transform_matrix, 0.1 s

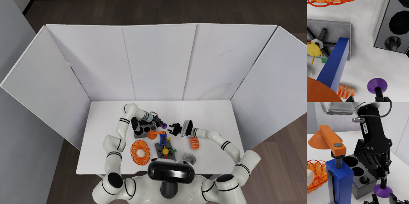R 417 -40 150, 37 75 -55, 92 -38 11, 25. L 450 18 161, 9 -60 -80, 95 30 -11, 9. Camera -84 42 1311, 52 3 -85, 2 -100 -2
right matrix: 0.127 0.921 0.368 0.417 0.546 -0.375 0.749 -0.040 0.828 0.106 -0.551 0.150; gripper: 0.025
left matrix: -0.309 0.946 0.095 0.450 0.742 0.303 -0.599 0.018 -0.595 -0.115 -0.795 0.161; gripper: 0.009

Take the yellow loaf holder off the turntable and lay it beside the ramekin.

right matrix: 0.071 0.895 0.440 0.377 0.536 -0.407 0.740 -0.076 0.841 0.183 -0.508 0.140; gripper: 0.026
left matrix: -0.287 0.944 0.162 0.455 0.720 0.324 -0.614 0.067 -0.632 -0.060 -0.773 0.152; gripper: 0.000
